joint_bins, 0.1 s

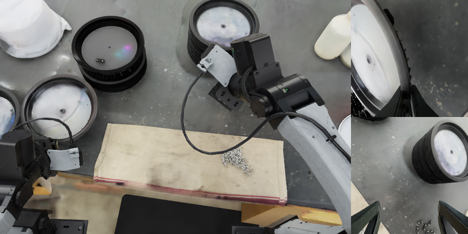R joints 27 80 79 -48 6 -34, 346 -146 254, 63 19 -75, 70 -57 43, 66. L joints -2 35 17 -27 -1 85, 226 297 84, 71 0 -71, -71 -7 -71, 10. Camera -33 -28 840, 42 0 -91, 4 -100 2

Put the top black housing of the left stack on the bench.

133 134 128 137 128 117 157 128 131 122 139 128 128 0
